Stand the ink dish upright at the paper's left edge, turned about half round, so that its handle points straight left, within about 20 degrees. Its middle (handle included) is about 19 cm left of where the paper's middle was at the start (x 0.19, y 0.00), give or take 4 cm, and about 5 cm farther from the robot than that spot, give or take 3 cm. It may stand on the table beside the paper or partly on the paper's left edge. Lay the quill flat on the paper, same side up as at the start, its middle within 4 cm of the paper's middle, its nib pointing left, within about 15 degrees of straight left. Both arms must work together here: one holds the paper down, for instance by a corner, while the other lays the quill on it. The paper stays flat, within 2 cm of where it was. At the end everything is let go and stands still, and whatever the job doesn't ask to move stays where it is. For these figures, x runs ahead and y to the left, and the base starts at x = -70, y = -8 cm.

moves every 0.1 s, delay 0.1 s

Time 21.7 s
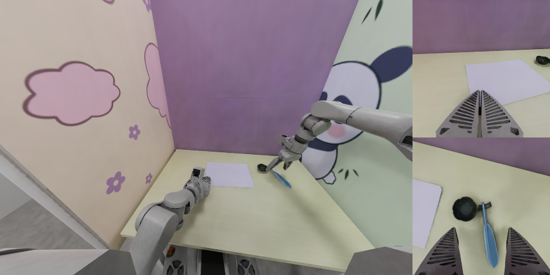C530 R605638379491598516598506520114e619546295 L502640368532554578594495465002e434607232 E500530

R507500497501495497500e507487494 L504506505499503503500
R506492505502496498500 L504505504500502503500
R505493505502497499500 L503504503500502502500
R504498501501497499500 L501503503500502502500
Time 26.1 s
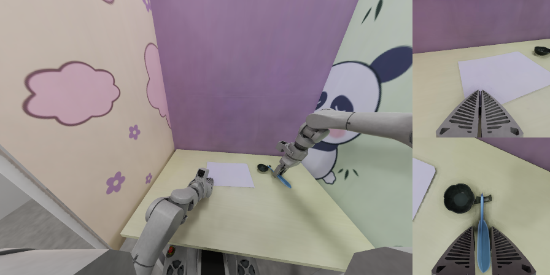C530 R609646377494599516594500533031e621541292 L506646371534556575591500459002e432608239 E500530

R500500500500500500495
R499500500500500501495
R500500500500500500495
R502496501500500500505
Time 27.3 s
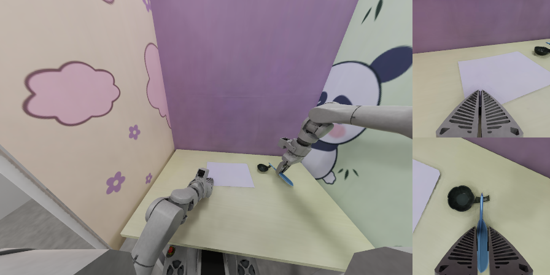C530 R610640376494599515594501533024e622538292 L506646371534556575591500459002e432608239 E500530

R499498503
hold
hold
hold
hold
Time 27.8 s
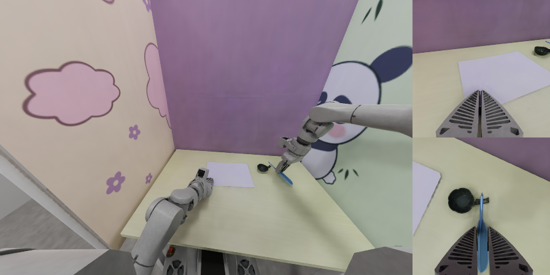C530 R610639377494599516594500533024e622537292 L506646371534556575591500459002e432608239 E500530

hold
hold
R485495501500494500507
R471490502500488500500
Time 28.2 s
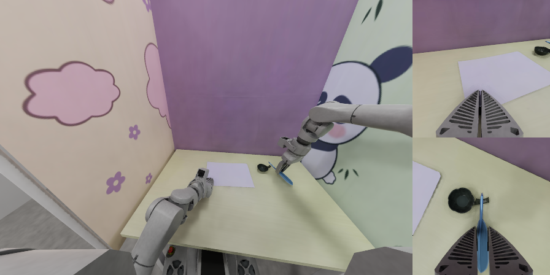C530 R609639377493599516594501535024e622537292 L506646371534556575591500459002e432608239 E500530

R471489502500487499500
R471493502500487499500
R468495502500486499500
R469496503501488500500
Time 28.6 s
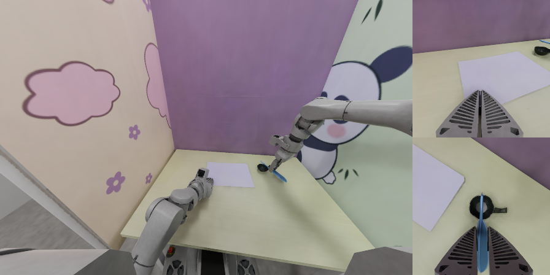C530 R597636378491599514586501551024e620535295 L506646371534556575591500459002e432608239 E500530

R469497504501488500500
R467499503500486499500e492491512
R469499503500487499500e491490513
R468496507501487500500
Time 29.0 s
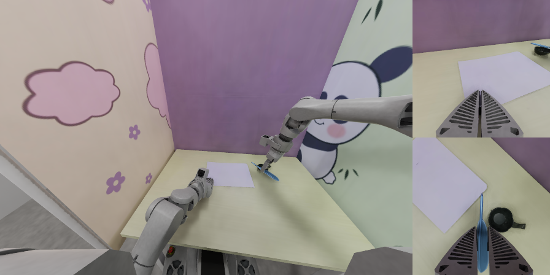C530 R584636378488599512576501565024e618533299 L506646371534556575591500459002e432608239 E500530

R465498506501485500500
R469501504501487499500
R468501503501487499500
R466502503500486499500
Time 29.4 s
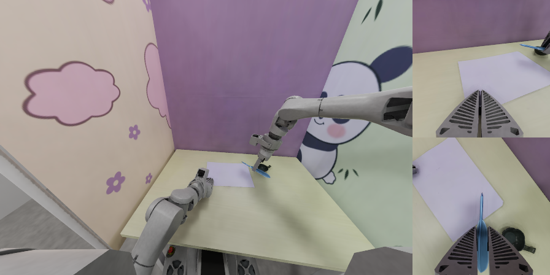C530 R570635380486598511561500579024e613531304 L506646371534556575591500459002e432608239 E500530

R469502502500487500500
R469502504501487500500
R466503504501486500500
R469503503500487499500
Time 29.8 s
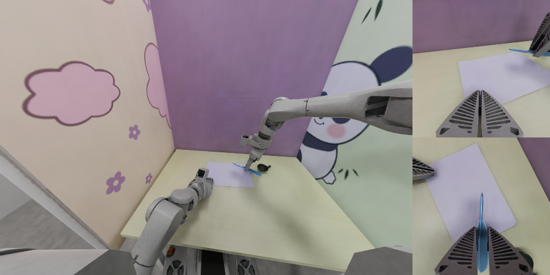C530 R558636381484598508548500588024e608530309 L506646371534556575591500459002e432608239 E500530

R469505502500487499500
R467507502500487499500
R469508501500488500500
R477512500500489500500e486511509
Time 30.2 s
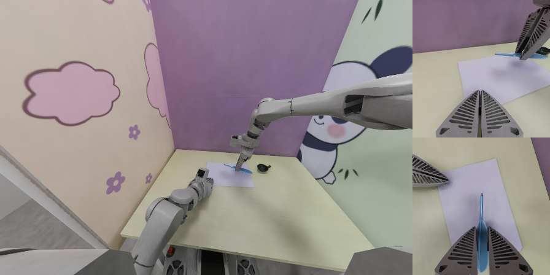C530 R545636382483598506531500595024e602530314 L506646371534556575591500459002e432608239 E500530

R483514500499490500500
R485514499499492500500
R488511500500494499500
R492510498500496499500
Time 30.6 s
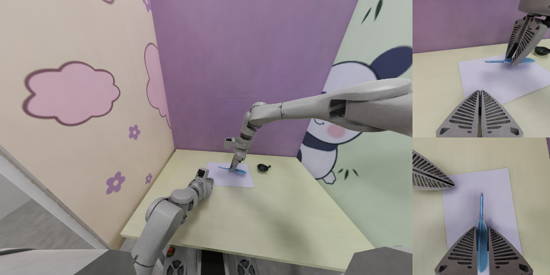C530 R538640383483598503519500598024e597532317 L506646371534556575591500459002e432608239 E500530

R493509499500496500500
R496508499500497500500
R497507499500498500500
R499507499
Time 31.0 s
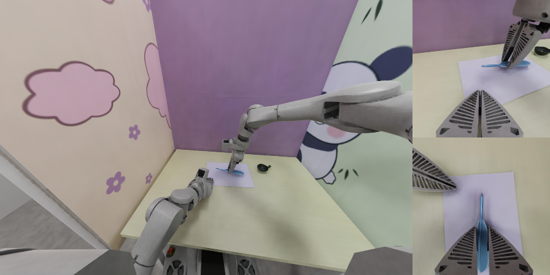C530 R535642383482598503515500599024e595534318 L506646371534556575591500459002e432608239 E500530

R501508499
R502508500
R502508500
R502506500
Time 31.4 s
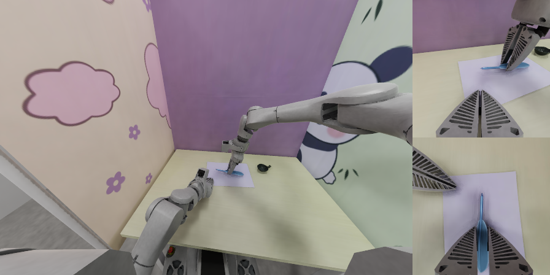C530 R535644383482598503515500599024e595534318 L506646371534556575591500459002e432608239 E500530

R502505500
R502504500
R502503500
R502503500
R502503500
R501503500
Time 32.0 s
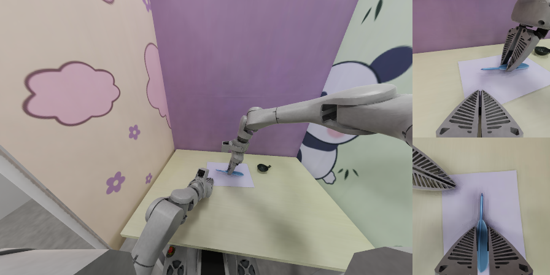C530 R535645383482598503514500599024e595535318 L506646371534556575591500459002e432608239 E500530

hold
hold
hold
hold
R500500500500500500521
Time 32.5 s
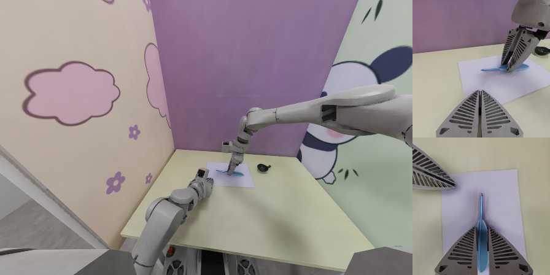C530 R535645382482598503514500599024e595535318 L506646371534556575591500459002e432608239 E500530

R500500500500500500521
R500500500500500500514
hold
hold
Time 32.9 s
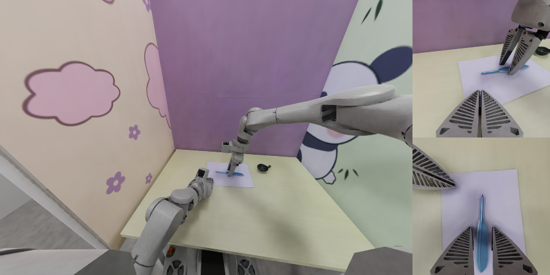C530 R535645383482598503514500599044e595535318 L506646371534556575591500459002e432608239 E500530

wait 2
R500492500
R500484500
R509473503500497496514
R517467504501494492514
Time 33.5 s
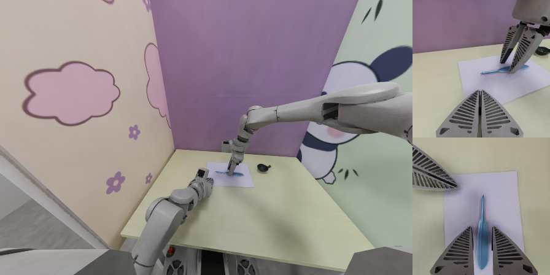C530 R536642382483599502513500599048e595533318 L506646371534556575591500459002e432608239 E500530

R513472506502494493508
R519481506502493492512
R531487505502490488512
R521489505502493492507
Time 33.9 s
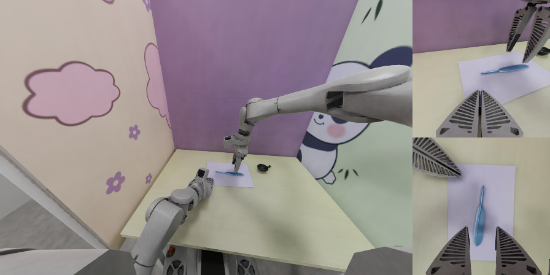C530 R545634383496600502503498600065e594526319 L506646371534556575591500459002e432608239 E500530

R519491506502492492512e501493499 L500494500
R530494505502490489511 L500489500
R522496502501493492507 L501489501
R522495503501493492512 L500480497501500499540
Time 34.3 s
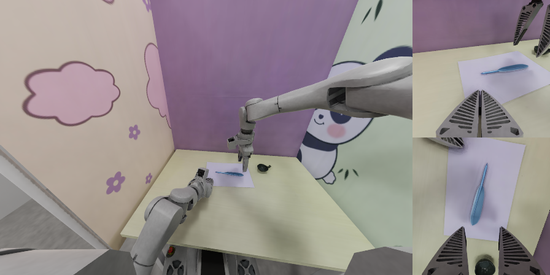C530 R555632385509599505491496599078e595522318 L505645370534557575591500459002e432608239 E500530

R530496505502490489512 L498472491501500499540
R521496504502492492507 L499477493501500500525
R521496504502492492512 L495483488501500500540
R531497505502490489511 L491482481501500500540
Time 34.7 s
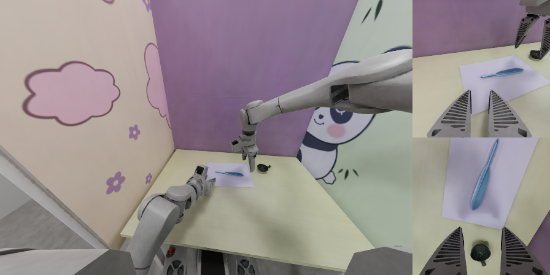C530 R567632386522597510478495597094e595519318 L504637366534557575591500459058e432608237 E500530

R521497504501493492507 L492487485500500500526
R519496504501494492500 L492490484500500500540
R524498505502492491500 L491489483501500499539
R523498504501492491500 L491491482501500499522
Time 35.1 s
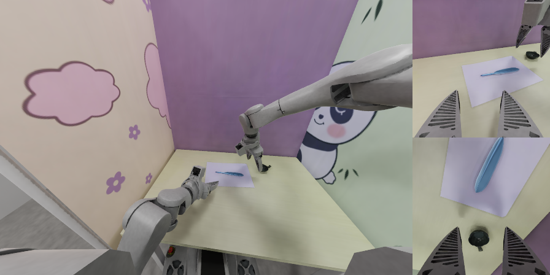C530 R576632387532594514468497595100e595517317 L501633360534557575591500459105e430607233 E500530

R517500505501494494500 L494492486501500500506
R513502504501496496500 L496492489
R510503504501497497500e497496501 L496493491
R508502503501498497500e497496501 L495495494
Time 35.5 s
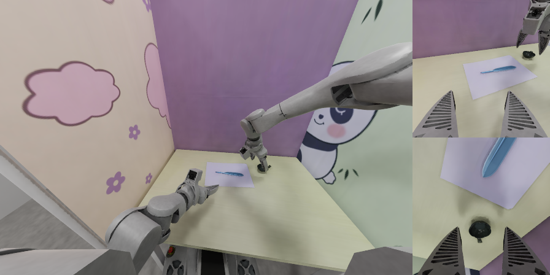C530 R584634389539590517461499592100e596516317 L499631354534556575591500458118e427605227 E500530

R505500503 L495495496
R505500503501499499500 L497495497
R506500503501499498500 L498496497
R505501502 L498496497
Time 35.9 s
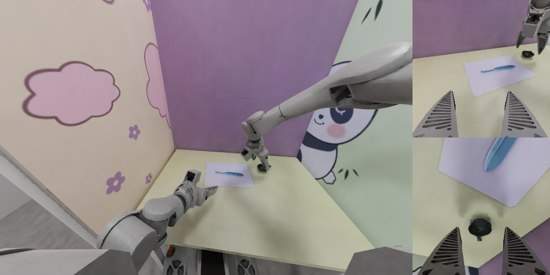C530 R586635389541589519458500591100e595516317 L497630352534557575591500459118e426604224 E500530

R505501502500499499500 L498495498
R506502502500499499500 L497495498
R504501501 L498496499
R502501500 L499496500
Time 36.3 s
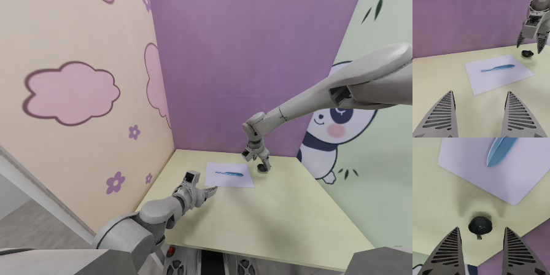C530 R588635390542589520457500590100e595516317 L496630351534557575591500459118e426603223 E500530

L500496501
L500497501
L500497502
L500497502
L500497502
L500497502
L500498501
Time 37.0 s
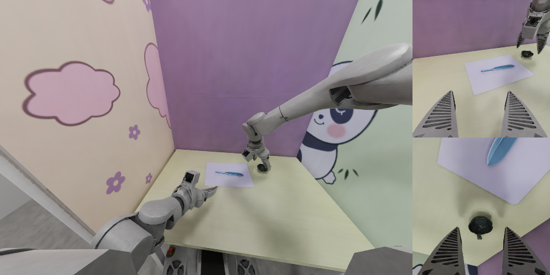C530 R588635390542589520457500590100e595516317 L496629351534556575591500459118e426603223 E500530

hold
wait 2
R503508501
R507516501
R509520501
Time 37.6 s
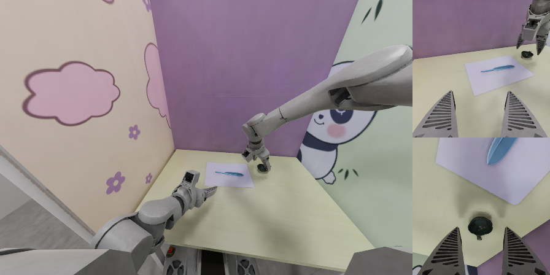C530 R589637390542588520457500590100e595517317 L496629351534556575591500459118e426603223 E500530

R509520502
R507514502
R505509501
R502504501500500499461
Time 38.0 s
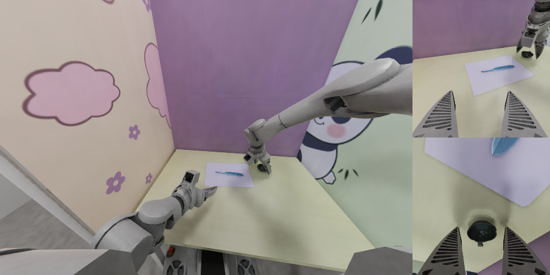C530 R592643391542589520457500590100e596521318 L496629351534556575591500459118e426603223 E500530

R500501500500500499461
R500499501500500500479
R500499501500500500493
R500499501500500500493
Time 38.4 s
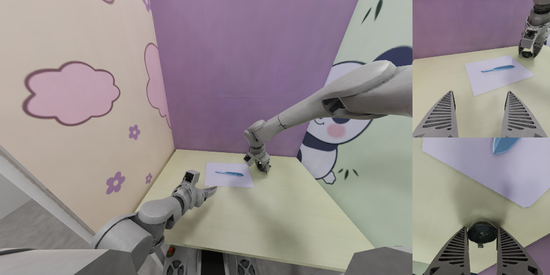C530 R592644391542588520457500590068e596522318 L496629351534556575591500459118e426603223 E500530

R500499501500500500493
R500494501
R500489500
R500478501
R500470501
R500479503
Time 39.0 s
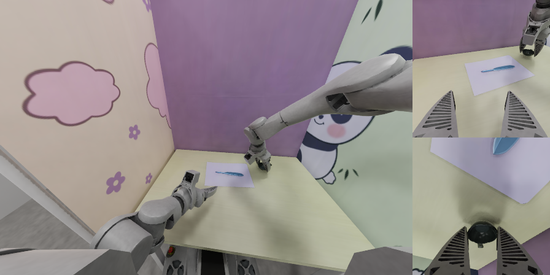C530 R592639391543588519457501590068e596519317 L496629351534556575591500459118e426603223 E500530

R500491502
hold
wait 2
R489497502500492500507
R479497503500484500500
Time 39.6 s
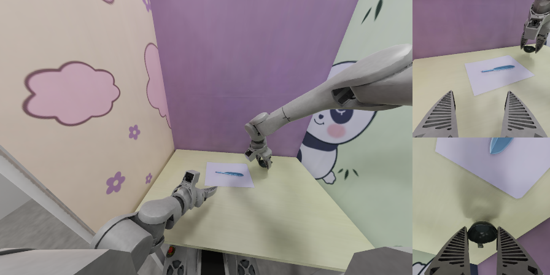C530 R592636391542588521455501589068e597516316 L496629351534556575591500459118e426603223 E500530

R472496505500480500500
R470495505500480501500
R467495506501479501500
R466495505501479500500
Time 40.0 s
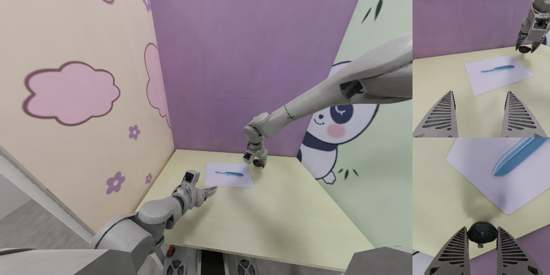C530 R581635393535588531433500574068e598511315 L496629351534556575591500459118e426603223 E500530

R465495505500480500500
R463496506500480500500
R462496505500479500500e499496500
R461497504500479500500e499498500
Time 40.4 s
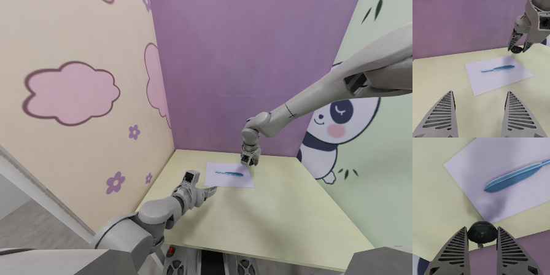C530 R568633395525588540415501552068e597508314 L496629351534556575591500459118e426603223 E500530

R475498503500488501500
R474497504500488501500
R465496506501483501500
R473496505501488500500
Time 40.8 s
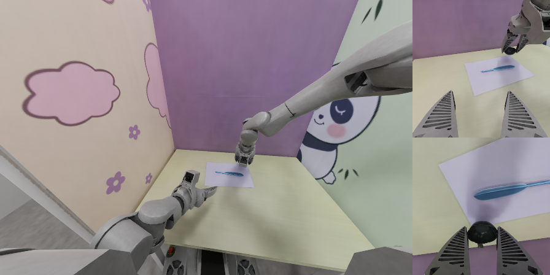C530 R557633396516588544406500533068e596507315 L496629351534556575591500459118e426603223 E500530

R474497503500488500500
R465497505500483500500
R473497505500487501500
R472497505500487501500
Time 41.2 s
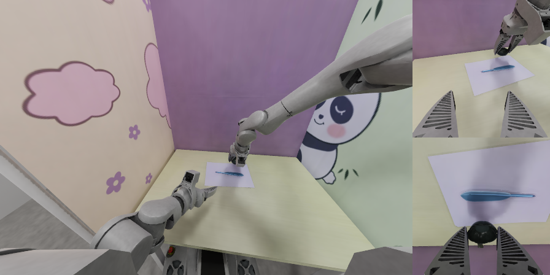C530 R546633397507589546401501514068e593506316 L496629351534556575591500459118e426603223 E500530

R465497506501483500500
R473497504501488500500
R472498503500487500500e495504504
R464499505500482501500e493505505
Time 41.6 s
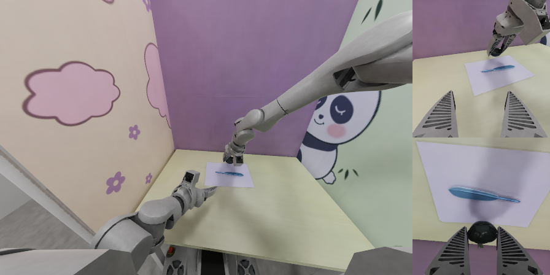C530 R536632399499588547400501496068e591505317 L496629351534556575591500459118e426603223 E500530

R475502501499488501500
R477502500499488500500
R467501503500483500500
R461502503500480500500
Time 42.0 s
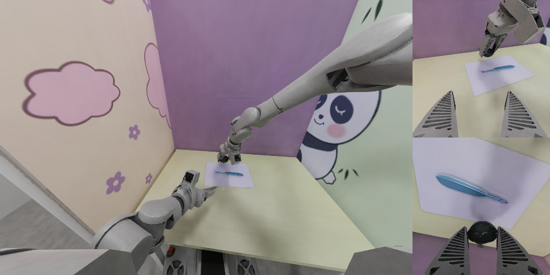C530 R523631401487588545404500472068e587506319 L496629351534556575591500459118e426603223 E500530

R462503502500480500500
R464503501499480500500
R466503501499480501500
R468503501500480500500e488512507
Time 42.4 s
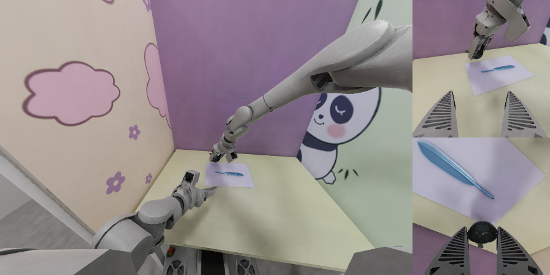C530 R510632402475588540416500446068e581508321 L496629351534556575591500459118e426603223 E500530

R470504501500480500500
R472507499499480500500
R475508500499480500500
R479510499499480500500
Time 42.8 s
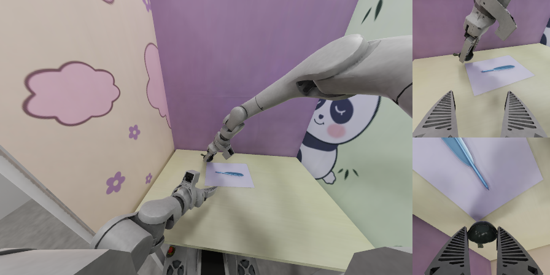C530 R500633403465588533432501427068e576512324 L496629351534556575591500459118e426603223 E500530

R483513499499480500500
R484515500500480500500
R486515500500482500500
R490511498499489500500
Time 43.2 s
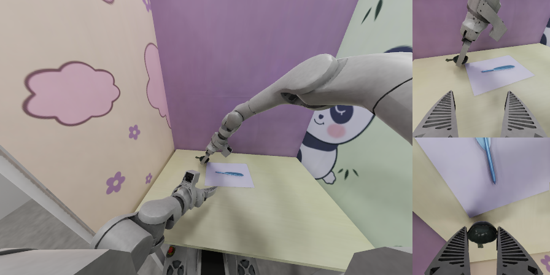C530 R494637404458588521455501410068e571518326 L496629351534556575591500459118e426603223 E500530

R494511498499491501500
R496511498500490501500
R496511498500490500500
R495509498500492500500
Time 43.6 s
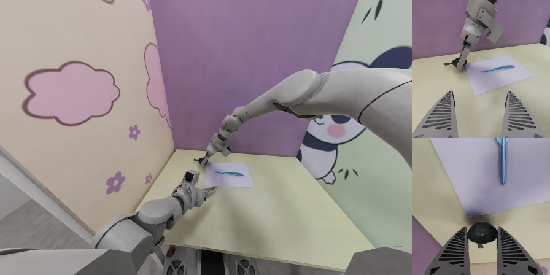C530 R492640403456588515469500405068e568524326 L496629351534556575591500459118e426603223 E500530

R496508498500494500500
R497508498499496501500
R498507498
R499508498
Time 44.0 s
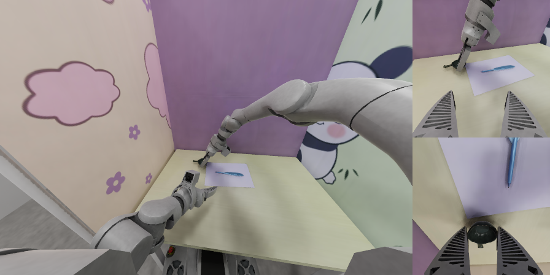C530 R491643404454588512475500403068e566529327 L496629351534556575591500459118e426603223 E500530

R498506497
R498504497
R499503498
R499503498
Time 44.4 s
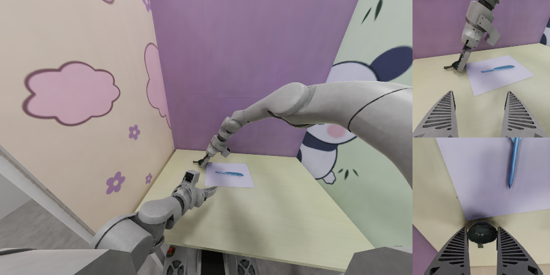C530 R491643403454588511475500403068e566530327 L496629351534556575591500459118e426603223 E500530

R499502498
hold
hold
R499501500500500500521
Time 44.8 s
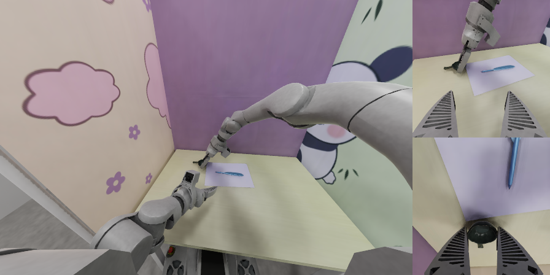C530 R491644403454588511476500403068e566530327 L496629351534556575591500459118e426603223 E500530

R500501500500500500521
R500500500500500500513
hold
hold
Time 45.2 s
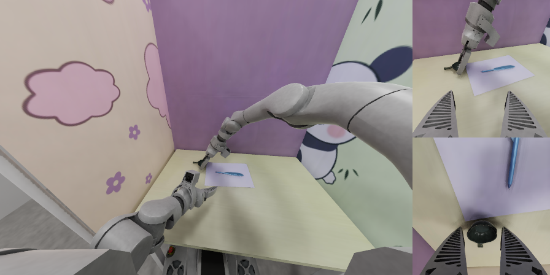C530 R491644403454588511476500403087e566530327 L496629351534556575591500459118e426603223 E500530

hold
hold
R505491499500500500513
R509482498500500500513
R516470500501501500517
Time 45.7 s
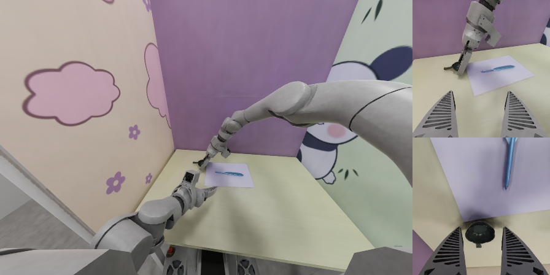C530 R492643402454588510476499403095e567528326 L496629351534556575591500459118e426603223 E500530

R521463499501501500512
R525461496501500500516
R527463494501500500511
R529466493501500500507
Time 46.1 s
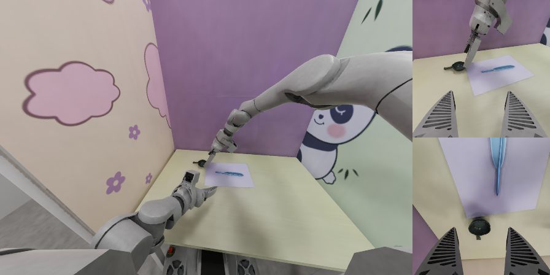C530 R500631399455588510476499403115e575515324 L496629351534556575591500459118e426603223 E500530

R530466493
R518477497
R505488501
R499497501
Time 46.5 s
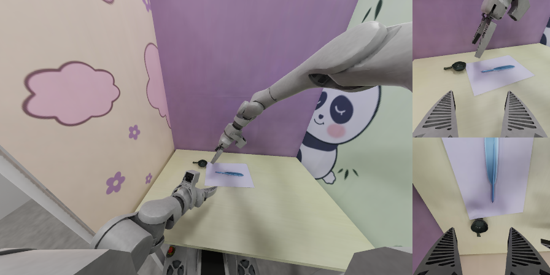C530 R509622396455588511476500403119e582506320 L496629351534556575591500459118e426603223 E500530

R499498500
hold
hold
hold
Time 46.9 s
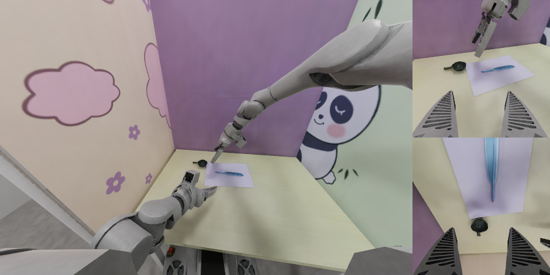C530 R509621396455588511476500403119e582505320 L496629351534556575591500459118e426603223 E500530

hold
hold
hold
hold
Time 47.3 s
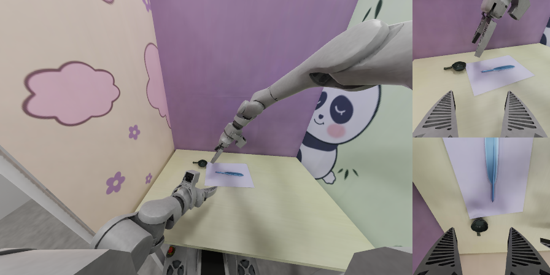C530 R509621396455588511476500403119e582505320 L496629351534556575591500459118e426603223 E500530

hold
hold
hold
hold
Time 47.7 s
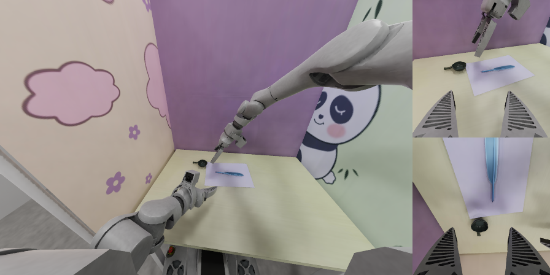C530 R509621396455588511476500403119e582505320 L496629351534556575591500459118e426603223 E500530

hold
hold
hold
hold
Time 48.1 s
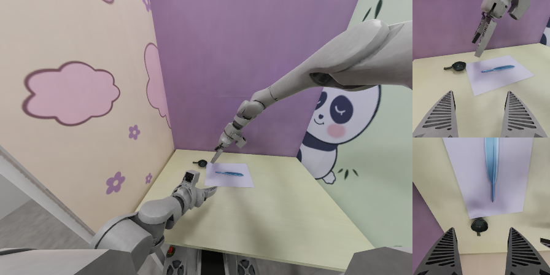C530 R509621396455588511476500403119e582505320 L496629351534556575591500459118e426603223 E500530

done
